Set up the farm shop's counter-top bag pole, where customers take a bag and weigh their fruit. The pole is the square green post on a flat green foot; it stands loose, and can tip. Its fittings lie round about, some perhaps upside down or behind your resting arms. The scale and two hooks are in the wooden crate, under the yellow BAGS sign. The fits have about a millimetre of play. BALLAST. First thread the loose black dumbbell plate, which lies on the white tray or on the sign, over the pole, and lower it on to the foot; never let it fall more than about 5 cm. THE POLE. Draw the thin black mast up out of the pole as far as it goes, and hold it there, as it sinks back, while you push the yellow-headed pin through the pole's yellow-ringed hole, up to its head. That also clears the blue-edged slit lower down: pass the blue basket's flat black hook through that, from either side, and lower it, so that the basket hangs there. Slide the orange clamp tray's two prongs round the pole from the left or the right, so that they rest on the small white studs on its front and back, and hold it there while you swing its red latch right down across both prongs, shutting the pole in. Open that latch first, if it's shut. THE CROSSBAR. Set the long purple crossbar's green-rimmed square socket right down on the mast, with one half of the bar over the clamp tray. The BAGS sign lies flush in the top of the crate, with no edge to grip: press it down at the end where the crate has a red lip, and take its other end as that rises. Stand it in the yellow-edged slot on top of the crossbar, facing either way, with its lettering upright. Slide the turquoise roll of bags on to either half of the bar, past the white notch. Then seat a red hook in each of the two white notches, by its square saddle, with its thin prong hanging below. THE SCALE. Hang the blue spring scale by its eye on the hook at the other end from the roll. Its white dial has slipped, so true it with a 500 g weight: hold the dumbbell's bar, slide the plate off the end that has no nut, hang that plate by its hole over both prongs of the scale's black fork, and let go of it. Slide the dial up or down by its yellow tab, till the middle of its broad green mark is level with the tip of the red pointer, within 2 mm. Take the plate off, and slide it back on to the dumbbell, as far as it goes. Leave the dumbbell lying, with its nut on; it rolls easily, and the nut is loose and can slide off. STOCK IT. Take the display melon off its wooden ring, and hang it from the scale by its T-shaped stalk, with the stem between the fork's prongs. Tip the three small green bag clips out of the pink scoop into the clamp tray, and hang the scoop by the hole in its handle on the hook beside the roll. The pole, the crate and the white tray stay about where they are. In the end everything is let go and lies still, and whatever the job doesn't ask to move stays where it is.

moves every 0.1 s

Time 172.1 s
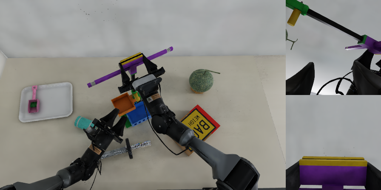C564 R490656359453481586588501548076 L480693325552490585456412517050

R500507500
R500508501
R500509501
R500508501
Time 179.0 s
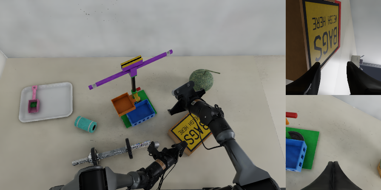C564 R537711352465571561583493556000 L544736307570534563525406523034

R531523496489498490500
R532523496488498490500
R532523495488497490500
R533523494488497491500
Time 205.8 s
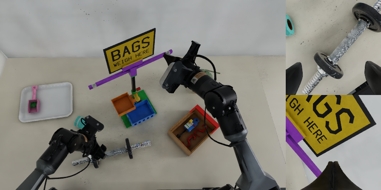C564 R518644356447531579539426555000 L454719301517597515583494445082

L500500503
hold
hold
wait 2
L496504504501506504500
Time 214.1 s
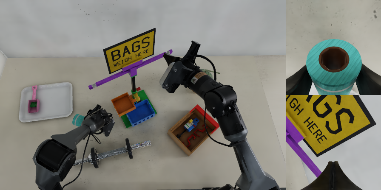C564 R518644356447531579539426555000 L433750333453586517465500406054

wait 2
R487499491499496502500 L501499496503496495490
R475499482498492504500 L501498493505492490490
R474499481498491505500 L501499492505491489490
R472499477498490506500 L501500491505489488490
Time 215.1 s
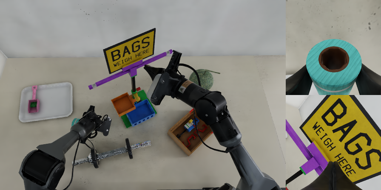C564 R502644343430529566534433566000 L434746329468592521484516403054

R478496475499492505500 L504500494506490488490
R487496484500495504500 L505499494506488487490
R497497493 L506498493507487485490
R501497497 L507496492509484483490
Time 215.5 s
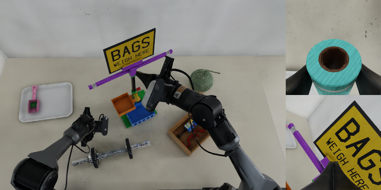C564 R497643338425527561532435569000 L435745326477594524500524403054

R502498499 L507496492509483482490
R503498499 L508495494509483481490
R503498499 L508495495509483481490
R502498499 L508494496509483481490
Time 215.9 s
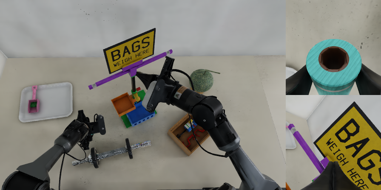C564 R497643338425527561533435569000 L437742323490595530523532408054

R502498500 L508494497509482482490
L508493498509482482490
L508492499509482481490
L508492500509482481490
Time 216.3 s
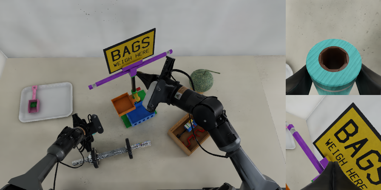C564 R497643338425526561533435568000 L439740322500593538545533417054

L507492500509482481490
L507491501509482482490
L506490502508481482490
L506489504508481481490
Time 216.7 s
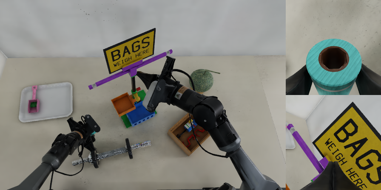C564 R498643338425526561533435568000 L440737321508588546566530431054

L505489504508481481490
L504488505508481481490
L503487505508481481490
L502486506508481481490
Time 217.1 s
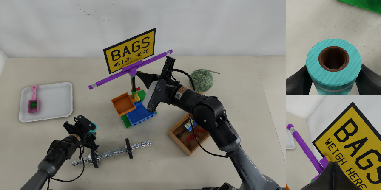C564 R498643338425526561533435568000 L442734321515583554582520447054

L502486507508481481490
L501485508508481481490
L500484509509481481490
L498483509509481481490
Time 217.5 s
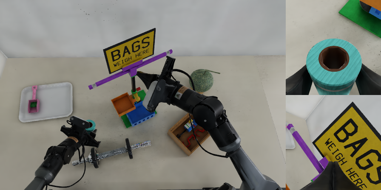C564 R498643338425526561533435568000 L443730321519575563593507465053

L497482509508481481490
L497481510508481480490
L496481510508481480490
L496480510508481480490
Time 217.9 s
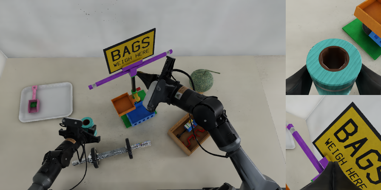C564 R498643338425526561533435568000 L443725323520567571598489483053

L496478510508482480490
L495477510508483480490
L494476510508483480490
L493475510509483480490
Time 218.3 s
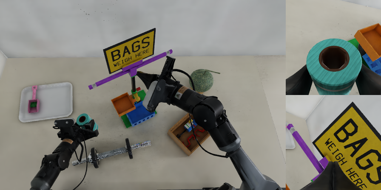C564 R498643338425526561533435568000 L442718325519558579595470499053

L493474510509483480490
L493473509509484479490
L492472509509484479490
L492471508509485479490
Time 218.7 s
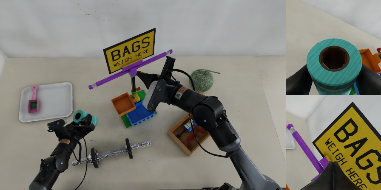C564 R498643338425526561533435568000 L441711327518547586586450510053

L491469508509485478490
L491469508509486479490
L492470507509488482490
L493472507508489485490
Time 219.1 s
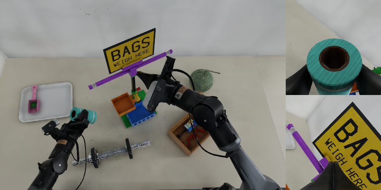C564 R498643338425526561533435568000 L440704328515538591571432516053

L493475506507491487490
L493478506506492490490
L493480505506494492490
L493482505506494493490
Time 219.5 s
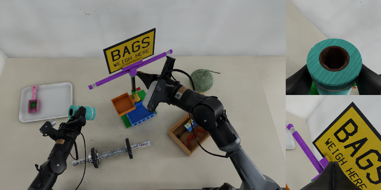C564 R498643338425526561533435568000 L439699329514533593562424518053

L493482504506494493490
L493482505506494494490
L494484504506495495490
L495487504505496497490
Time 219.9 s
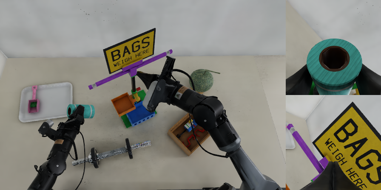C564 R498643338425526561533435568000 L438697329513530595557420518053

L495489504504496498490
L496491503503497499490
L495491503503497500490
L495491503504497500490
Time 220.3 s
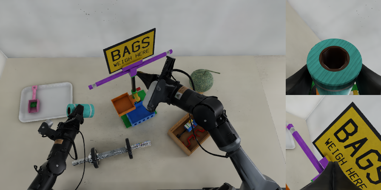C564 R498643338425526561533435568000 L438696330512529595556419518053

L496493503503498500490
L497496502
L499498501
hold
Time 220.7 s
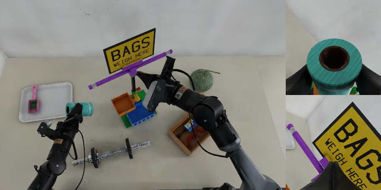C564 R498643338425526561533435568000 L438694330511527596555418517053

hold
hold
L498490500502497494490
L496479500505495487490
L494471500507493481490
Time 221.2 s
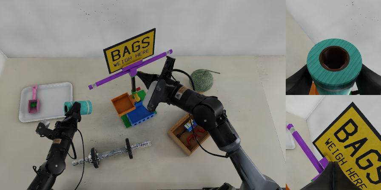C564 R498643338425526561533435568000 L437690330509522597549414515053

L494468499507492477490
L495468498507493476490
L494468497507493476490
L495468496507494475490
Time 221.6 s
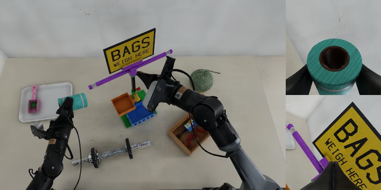C564 R498643338425526561533435568000 L435679330505511599525404509053

L496467495507495475490
L501472498506497478490
L506477501505498482490
L509487503503499488490
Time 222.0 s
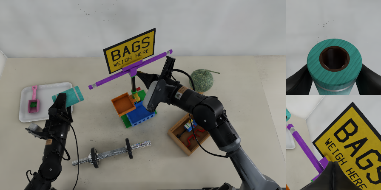C564 R498643338425526561533435568000 L435668329502500600503400500053

L510496504500499494490
L510502504499500497490
L511506506
L511507507
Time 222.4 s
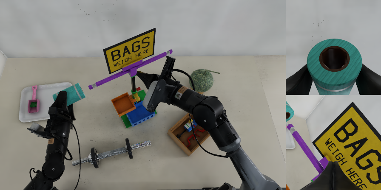C564 R498643338425526561533435568000 L437666330500498600499400498053

L510506506
L507506504
L505506503
L505506502
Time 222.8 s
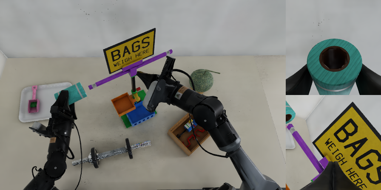C564 R498643338425526561533435568000 L438666331500498600499400498053

L505506502
L505506502
L503505502
L502504501
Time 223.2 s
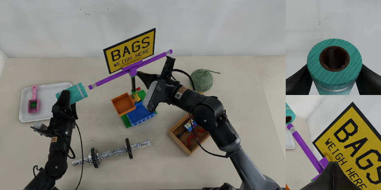C564 R498643338425526561533435568000 L438667331501499600499400499053

L502502501
L501502500
hold
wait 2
L503502501
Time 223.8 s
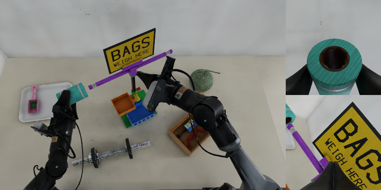C564 R498643338425526561533435568000 L439667331501499600499400499053

L505503503
L504503503
L501501502
L499498500
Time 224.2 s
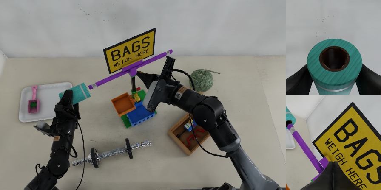C564 R498643338425526561533435568000 L440669332502501600497400501053

L498498500502499502490
L498498500502499502490
L498499500
hold
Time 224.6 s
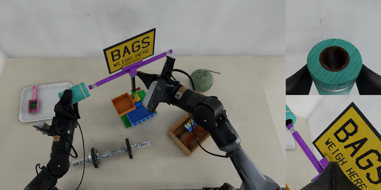C564 R498643338425526561533435568000 L440668332502499600498400499053

L499502500
hold
hold
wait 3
L502500502
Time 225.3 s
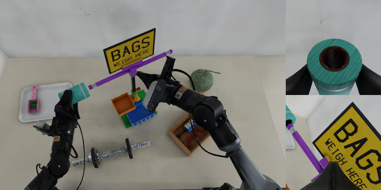C564 R498643338425526561533435568000 L440668332501499600499400499053

L505499504
L505499503
L504497501
L502495501
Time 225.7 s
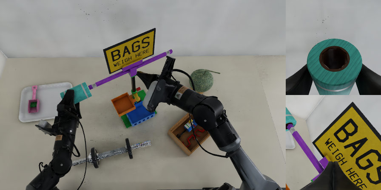C564 R498643338425526561533435568000 L441670333501500600500400500053

L504495502
L507495503
L507494503
L508494503
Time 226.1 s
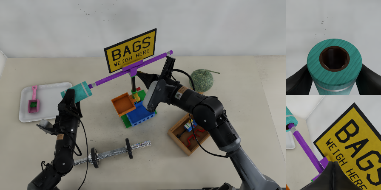C564 R498643338425526561533435568000 L441669334499499600500400499053

L511496504
L511497503
L511498502499503499490
L511498501499504499490
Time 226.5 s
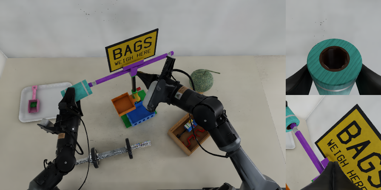C564 R498643338425526561533435568000 L441669334498499600499400499053

L510498501499504500490
L510498501499504500490
L510498501499504500490
L508498500
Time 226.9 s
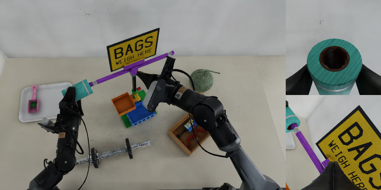C564 R498643338425526561533435568000 L442668335499499600499400499053

L506500500
L504501500
L503502500
L502502500
L502502500
L501502500
hold
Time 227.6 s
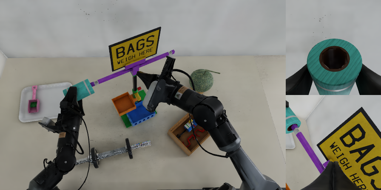C564 R498643338425526561533435568000 L443668335501499600499400499053

hold
hold
hold
L496501498
L493501496
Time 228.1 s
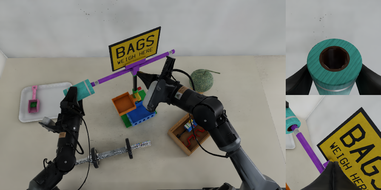C564 R498643338425526561533435568000 L443668335501499600499400499053

L493501496
L493503496
L491502494
L491501494
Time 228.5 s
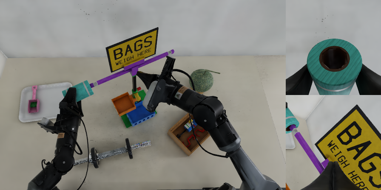C564 R498643338425526561533435568000 L442669334501501600500400501053

L491501493
L491499493
L491499494
L493498495
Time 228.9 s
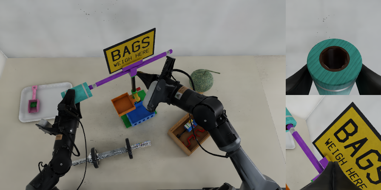C564 R498643338425526561533435568000 L441670333503501600501400501053

L492498496
L492498497
L492497497
L492497497
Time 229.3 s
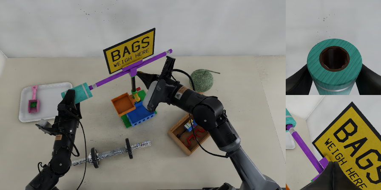C564 R498643338425526561533435568000 L441670333503502600501400501053

L492497497
L493497497
L493497498
L494496499
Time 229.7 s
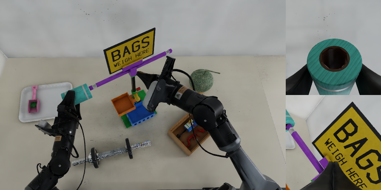C564 R498643338425526561533435568000 L441670332504501600501400501053

L495497500
L496498500
L496498500
L497499500
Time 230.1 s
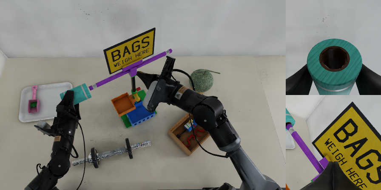C564 R498643338425526561533435568000 L441670332503501600501400501053

hold
hold
hold
hold
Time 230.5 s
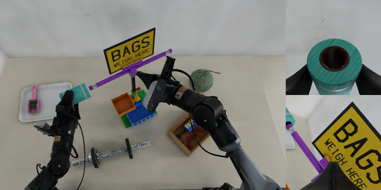C564 R498643338425526561533435568000 L440669332502500600500400500053

L500497499
L501495498
L501495498
L501494499
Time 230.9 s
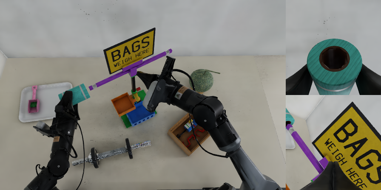C564 R498643338425526561533435568000 L439670332501502600500400502053

L502494499
L503493500
L503494500
L503494500
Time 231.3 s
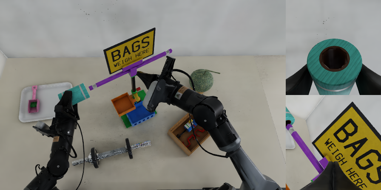C564 R498643338425526561533435568000 L439669331501501600500400501053

L503496500
L502497500
hold
hold
